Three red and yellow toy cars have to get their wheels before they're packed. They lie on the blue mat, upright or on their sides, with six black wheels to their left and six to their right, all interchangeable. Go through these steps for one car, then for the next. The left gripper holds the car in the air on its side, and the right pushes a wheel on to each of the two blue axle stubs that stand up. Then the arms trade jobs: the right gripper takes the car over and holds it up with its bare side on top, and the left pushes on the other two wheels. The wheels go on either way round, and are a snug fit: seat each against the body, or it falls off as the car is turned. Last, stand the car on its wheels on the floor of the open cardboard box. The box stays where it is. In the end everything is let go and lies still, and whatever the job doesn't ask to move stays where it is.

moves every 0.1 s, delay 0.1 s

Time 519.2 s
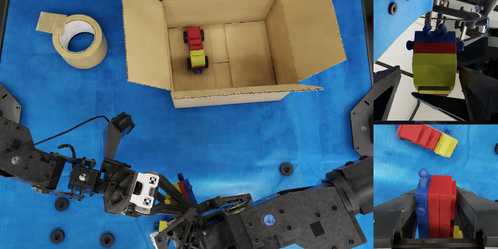C578 R499631235475596490411473463028 L497627242592531476534407512051

R500496501 L502501501
R500495500 L501501501
R499496500
R500496501
R499495500
R500496501 L501501501
R499496500
R500496501
R499495500
R500497501
R499496500
R499496500
R500497501
R500496500 L501500501500500500469
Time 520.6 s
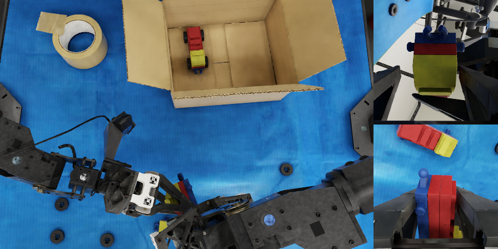C578 R499631235475596490411473463028 L497627243592531476534407512051

R499496500 L501500501500500500469
R500496501 L500500501500500500481
R500496500 L499502501500500501490
R499495500 L498504501500500502490
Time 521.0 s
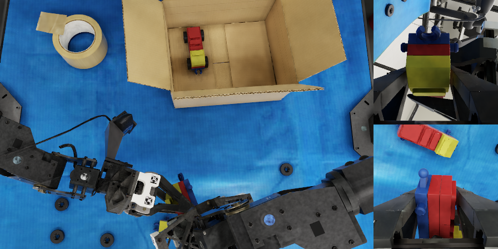C578 R499631235475596490411474464028 L498626243592530476533406512031

R499496500 L498504501500500502490
R499495500 L498503500
R499495501 L498504500
R499495501 L498503500
R499496501 L499503500
R500495500 L498503500
R499496501 L498504500
R499495502 L498503500
R499496501 L498504501
R499495501 L498503501
R499496501 L498503500
R499495501 L498503501
R499495501 L498503500
R499496502 L498503501
R499496501 L498503500
R498495501 L498503500
R500495500 L498503500
R499496501 L498502500
R498495500 L498503500
R499496501 L498504500
R499496501 L498502500
R499496502 L498503500
R499497501 L498503500
R499497501 L498503500
R499496501 L498503501
R498495501 L498503500
R499496501500501501516 L498503501
R499495500500501502516 L498502500
R499496500499501502511 L498503500
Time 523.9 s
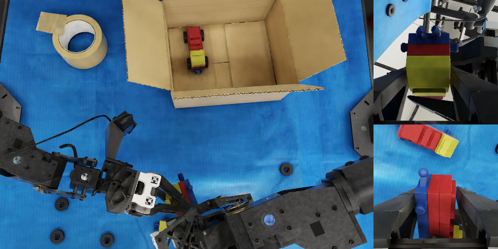C578 R499631235475596490411473464036 L498626243592530476534407512031

R500497500 L499502500
L498503500
L499501500
L498502500
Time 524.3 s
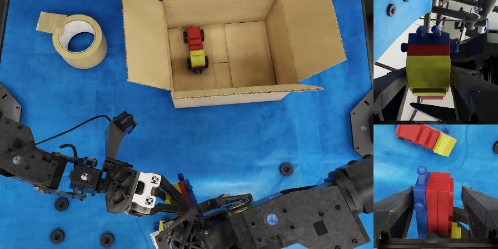C578 R499630235474596490411472464042 L498626243592531476534407512031

L498502500
L498502501
R502492501 L499502501
R503485502 L498502500
R509470503 L498502501
R511454504500501500500 L498502500
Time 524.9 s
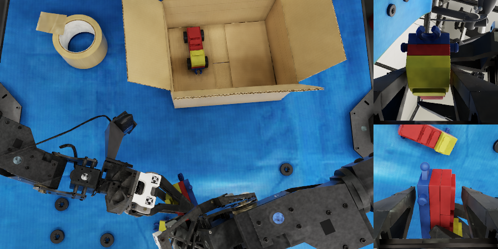C578 R500627236474596490411473464042 L498626243592531476534407512031

R528458498498513497500 L498503501502500497490
R543469492495525494500 L498504502502501494490
R551489486494532492500 L496508503505501487490
R553504485495535490500 L494511505507501483490
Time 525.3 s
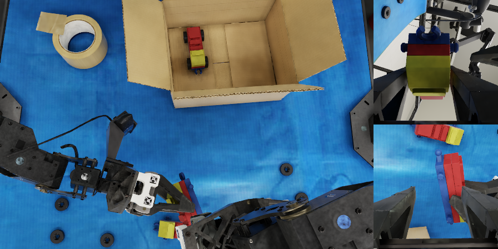C578 R511614236477597491404475486042 L499626243594525477528405510031

R546524486496537490500 L494510504507501482490
R539537489496538490500 L493508504506501483490
R534546490497537491500 L494507503505501488490
R533546490498538491500 L495506502504501492490
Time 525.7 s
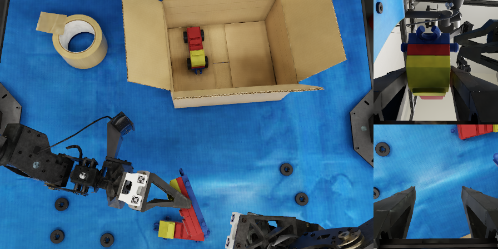C578 R527622231485599494407488535042 L498628245597506478507400503031

R532547488498538492500 L495506502502500496490
R530547490499538492500 L496504503
R528550491500538492500 L496504502
R524552492501538492500 L496504501
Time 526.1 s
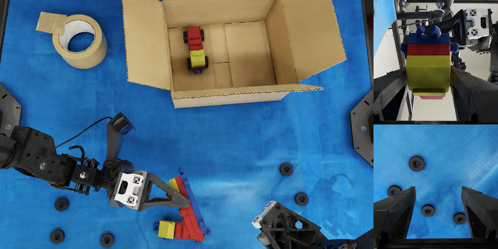C578 R539636228492600497436497577042 L498629245598500478500400501031

R519554493502535493500 L496504501
R516554496502532493500 L496502500
R511549497502524494500 L495505502
R508546500503517495500 L495504501
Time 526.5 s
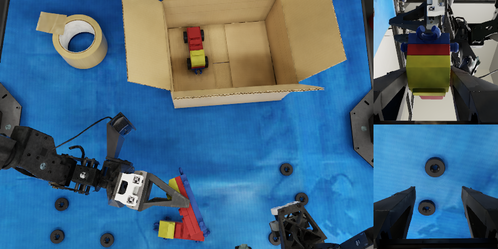C578 R545652226498600499476501597042 L498629245598500478500400501031

R505536500502510497500 L496504501
R504528502502504497500 L495503501
R503518500 L496504501
R503513502503500498500 L496504501
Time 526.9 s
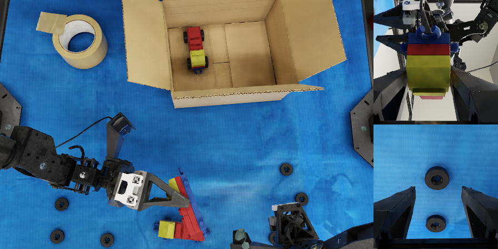C578 R546661226500600499489501599042 L498629245598500478500400501031

R503510503 L496504501
R503509502 L496504502
R502509502 L496503501
R503509502 L496503501
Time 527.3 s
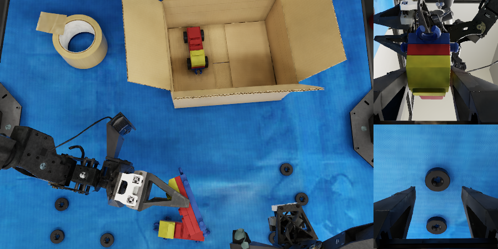C578 R546662225501600500490500599042 L498629245598500478500400501031

R503508501 L496503501
R503507501 L496504501
R503508502 L496503501
R502508502 L496503501
R502509502 L496504501
R502507502 L496504501
R502507502 L496505501
R502508502 L496504500
R502507502 L496503501
R503508502 L496504500
R502508502 L496503501
R503508502 L496503501
R502508502 L496503501
R502508502 L496503501
R502508502 L496504500
R502508502 L496503503
R502508502 L496504500
R502508501 L496504501
R502508502 L496503501
R502511502 L496504501
R502514503 L496503501
R503516503502499498500 L495504501
R504516504503499498500 L496505501
R503515502502499498500 L496503501
R502516502 L496504501
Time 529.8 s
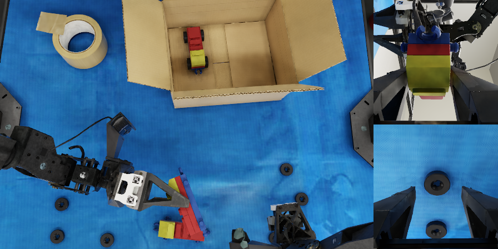C578 R546664226501600500490500599042 L498629245598500478500400501031

R503516503502499498500 L496504502
R503516503502499498500 L496504500
R503516503502499498500 L497503501
R504516503503499498500 L497501500
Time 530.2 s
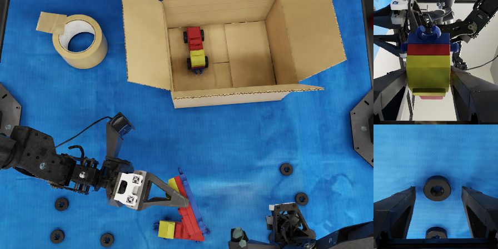C578 R546667225501600500490500599042 L498629245598500478501400501031

R503514503502499498500 L497502500
R503514503502499498500 L497503502
R503514504502499498500 L497503501
R500500500500500500500 L497502500
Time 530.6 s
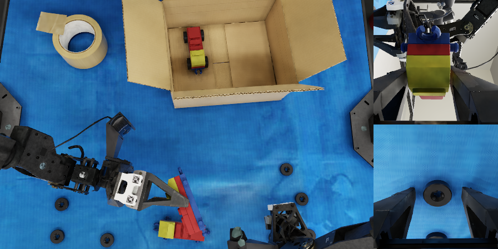C578 R546669225501600500490500599042 L497629245598501478501400501031

L498501499
L497502500
R501502501 L497502501
L497501500
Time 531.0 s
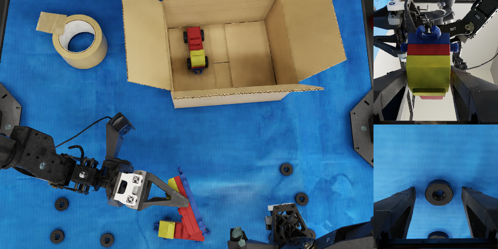C578 R546668225501600499490501600042 L497629245598501478501400501031

R501504502 L497502501
R500502502501499499474 L497502500
R500503502501499500474 L497502500
R500503502501500500486 L497502500
R501503501501500499491 L498502501
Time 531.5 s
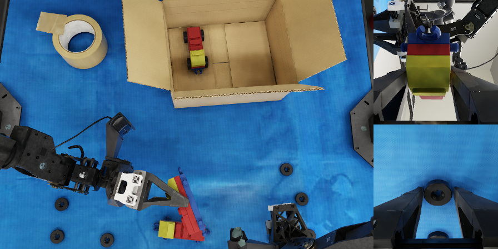C578 R546668225500600499490501600027 L497629245598501478501400501031

R501502501501499499491 L497501500
R501503502501500499491 L497501500
R501502501 L497502501
R501502501 L498500501
R501495501 L497501500
R501487501 L497501500
R499466500 L497502500
R496449499 L498501501
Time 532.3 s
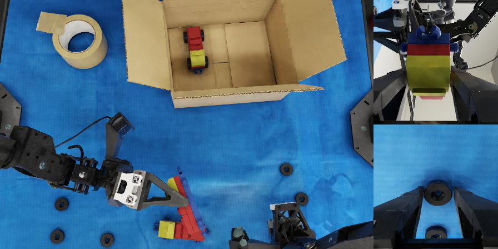C578 R547665226502600500490500600027 L497630245598501478501400500031

R487435501
R480429503501499500490 L498501499
R466430510
R454434516
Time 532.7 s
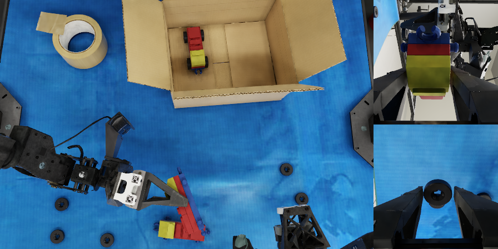C578 R543644226502600500489500599027 L497630245598501478501400500031

R444443521500500501490
R439452523
R439462523
R441468522
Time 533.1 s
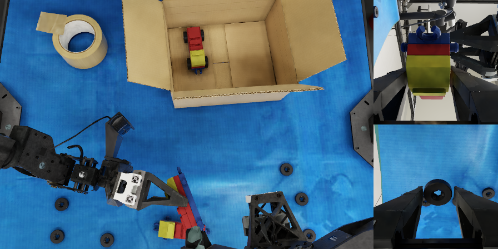C578 R524623232501600499489501599027 L497630246598501478501400500031

R448485517501500501490
R455501513 L499498499
R469508507
R478511506
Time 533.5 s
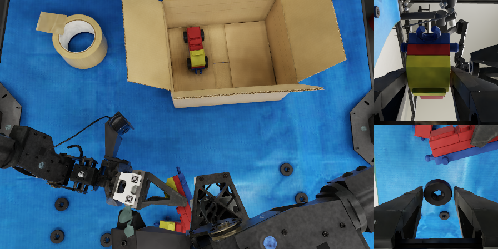C578 R507618237500600499489501599027 L497630246598502478502400500031

R488507503
R492504502 L500497499
R496500501 L500498501
R496502501
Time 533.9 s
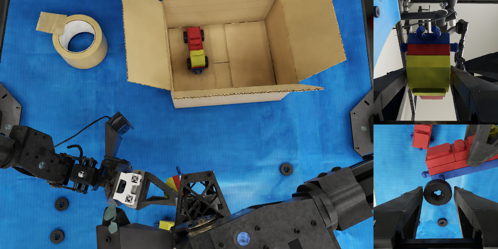C578 R504620237500600500489500599027 L497630246598502478502400500031

R497501502 L501497500
R497500502
R497501502
R498501501 L501497500
R497501502 L500498499
R496502502 L500498499
R497501501 L500498499
R497500502
R497500502 L500498500
R496502502
R496501501 L500498500
R497501502
R497501502
R497501502
R497501501
R497501502
R498501502
R497499502
R497501502
R497501502
R497501503
R497504503
R497506504
R497509506
R498511506501500498490
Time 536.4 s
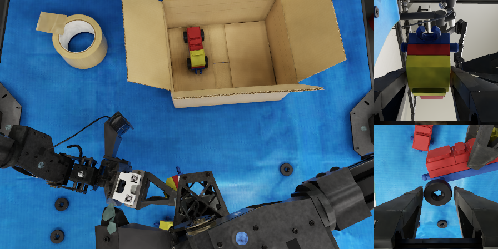C578 R503621237500600499489501599027 L497630246598501478501400500031

R498508505
R499507503
R499508503501500500490
R499510503
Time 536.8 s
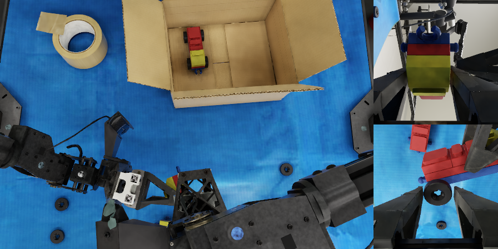C578 R503623238501600500489500599027 L497630246598501478501400500031

R499508502
R499506502
R499506502
R500505501500499501490
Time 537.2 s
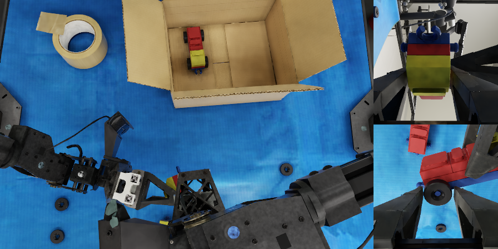C578 R503625238501600500489500599027 L497630246598501478501400500031

R499506503
R499506503
R500500500
R500500500
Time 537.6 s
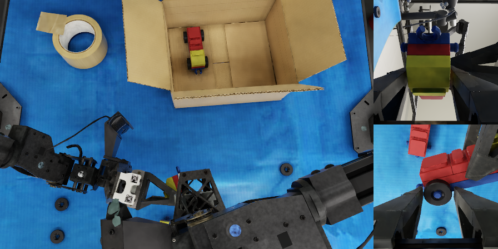C578 R503626238499600499489500599027 L497630246598502478502400500031

hold
R499500502
R498501501500500500490
R498503501
R499504501 L501498500
R499507502
R499509501
R499512501
R500514501
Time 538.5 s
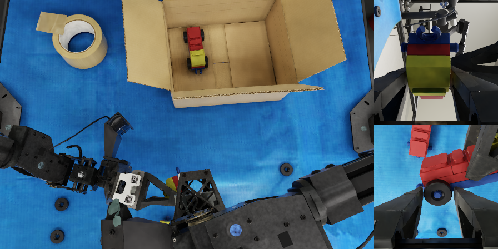C578 R503627238499600499489501599027 L497630245598502478502400500031

R500516501 L501497501
R500518502 L501497500
R500500500500500500490 L501498500
R500500500 L501497500
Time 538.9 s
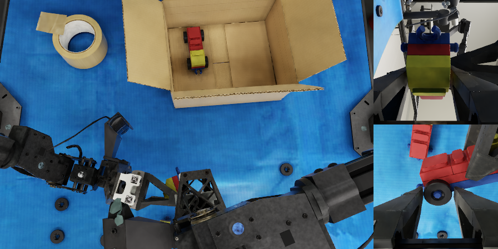C578 R503627238497600498489501599027 L496631245597503478503400499031

L501496500
R500502501 L501497500
R500502502 L501497499
R500503501 L501498500
R500502501501500500517 L501498501
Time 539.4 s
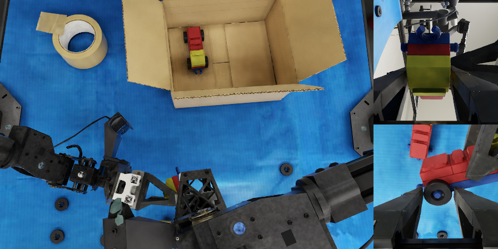C578 R503627238497600498489501599027 L496631245598502478502400500031

R500502502501500499517 L501498500
R501502500500500499511
R499503502
R499504502 L501498498
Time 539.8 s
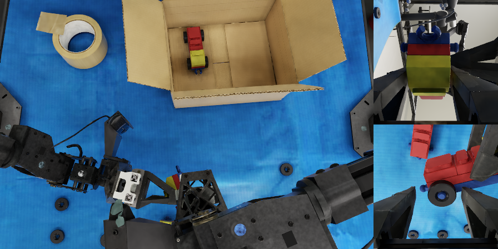C578 R503627238497600498489501599042 L497630246598502478502400500031

R499503502 L501498499
R499503503 L500499498
R499494502 L500498498
R499488502 L501499498
R504474504501497499500 L500498498
R509464506501495500500
R529486516501487500500 L499502499
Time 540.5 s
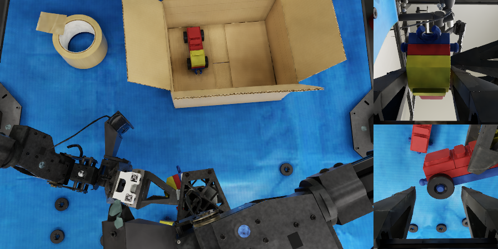C578 R505623238499600499487501599042 L497629246598500479500400501031

R546510524501480500500 L499503498
R557528528501476500500 L500503499
R560535531501476499500 L499503500
R561537531501476499500 L499503498
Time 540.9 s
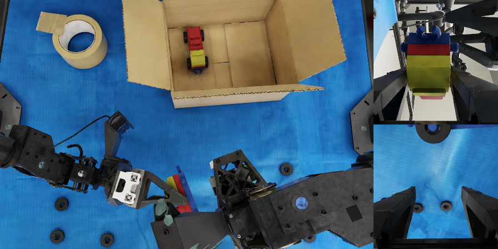C578 R521626246500600500463500593042 L497629246598500479500400501031

R561538530501476498500 L500503499
R559542529501476498500 L499504499
R557546528501475498500 L499504499
R548552523501477498500 L500503500
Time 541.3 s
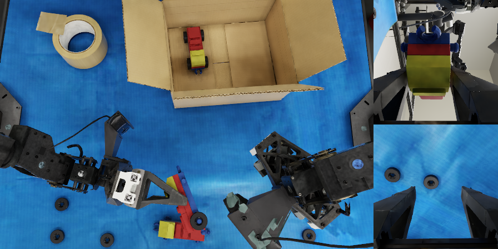C578 R542639256501600501436500577042 L497629246598500478500400501031

R537556518501479498500 L499504500
R524553512501485497500 L499503499
R515546509501489497500 L499504500
R509536506501494497500 L499503499
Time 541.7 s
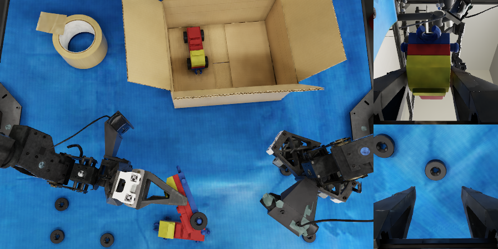C578 R554656261501600501420500560042 L497629246598500478500400501031

R506528504501497497500 L500503499
R505518503501499497500 L500503500
R505511503501499497500 L499503499
R504508503 L499504499
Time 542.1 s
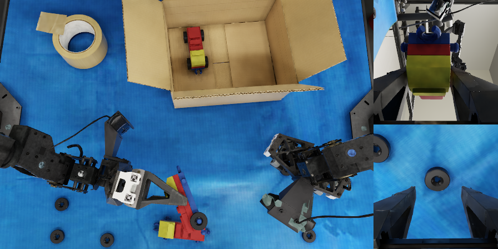C578 R555662262501600501418500557042 L497629246598500478500400501031

R503507502 L499504499
R504507502 L500503499
R504507502501499497500 L499503499
R504507502 L499503499
R504507503501500497500 L499503499
R504507503501500497500 L499504499
R504507503 L500503500
R505507503501500497500 L499503498
R503506503 L499503499
R504507502501500497500 L499504500
R504507503501499497500 L499504500
R504506502501499497500 L500504499
R504506503501499497500 L499504499
R504506502 L499504499
R503506502 L499504499
R504507502501500497500 L499504499
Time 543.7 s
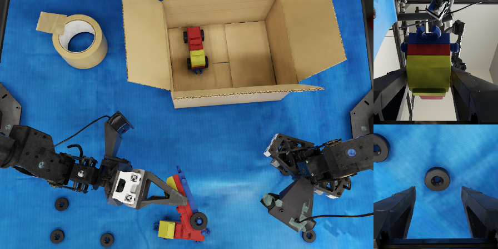C578 R555663262501600501417500556042 L497629246598500478500400501031

R503506503 L499504500
R504506502501500497500 L500503499
R504507502501500497500 L499502499
R504506502 L499504499
R504506502501500497500 L499503499
R504506502 L500503500
R504509501501500497500 L499504499
R505512501501500496500 L499504499
R505515500501500496500 L499503499
R507514500501500496500 L499503499
R505514500501500497500 L499504499
R505514500501500497500 L499504498
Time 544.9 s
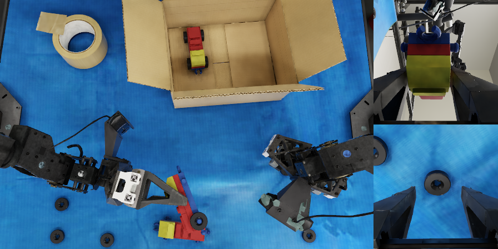C578 R555665262501600501418501557042 L497629246598500478500400501031

R505513500501499497500 L499504499
R505512500501499497500 L500504499
R505512501501499497500 L499504499
R505512501501499497500 L499504499
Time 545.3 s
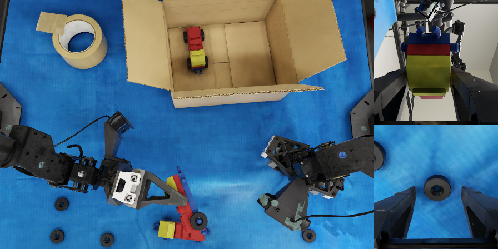C578 R555667262502600501418501557042 L497629246598500478500400501031

R506512501501500497500 L500503499
R506512501501500497500 L500504500
R506512501501499497500 L499504500
R500500500500500500500 L499504499
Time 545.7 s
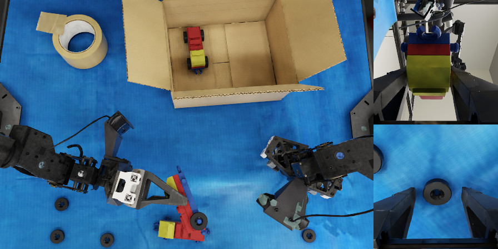C578 R554669262501600501418500557042 L497629246598500478500400501031

R500500500 L499504499
R502502501 L499503498
R501503501 L499504499
R502503500 L500503499
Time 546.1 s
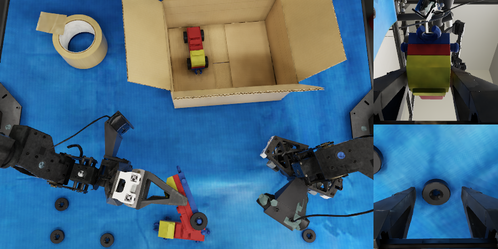C578 R554668262500600501418500557042 L497629246598500478500400501031

R502502501500500499475 L499503499
R502503501500500499475 L499504500
R503504501501500498486 L499504499
R503504501501500498491 L499504499
